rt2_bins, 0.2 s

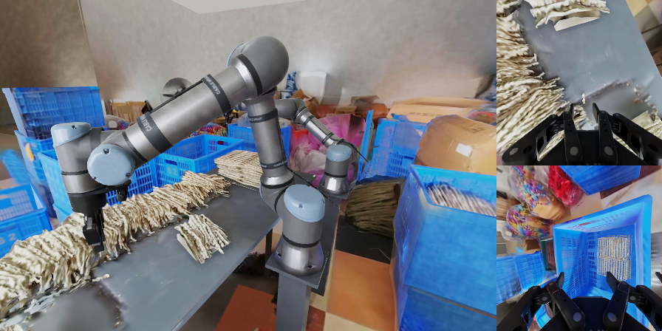R 951 -578 256, 58 -4 -82, -81 5 -58, 87. L 457 653 116, 0 0 -100, -83 55 0, 42. Camera -142 892 524, 47 -82 -33, -87 -50 1

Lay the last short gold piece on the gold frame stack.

0 128 128 128 128 128 128 0 129 130 113 128 128 127 128
